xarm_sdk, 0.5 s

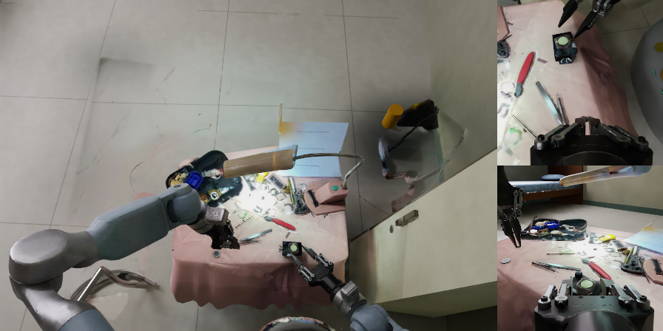R 411 -97 61, 74 57 -36, 61 -79 0, 42. L 416 89 70, -10 -46 -88, -98 21 0, 7. Camera 50 53 1289, 47 1 -88, 3 -100 1
right.set_servo_cartesian([410.5, -96.6, 60.6, -180.0, -68.9, 37.7])
right.set_gripper_position(341)
left.set_servo_cartesian([416.2, 88.9, 70.3, -179.8, -28.3, -102.4])
left.set_gripper_position(57)

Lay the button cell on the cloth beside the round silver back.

right.set_servo_cartesian([423.5, -87.6, 47.9, -180.1, -68.3, 37.9])
right.set_gripper_position(333)
left.set_servo_cartesian([415.4, 116.8, 22.2, -180.1, -28.1, -102.0])
left.set_gripper_position(14)
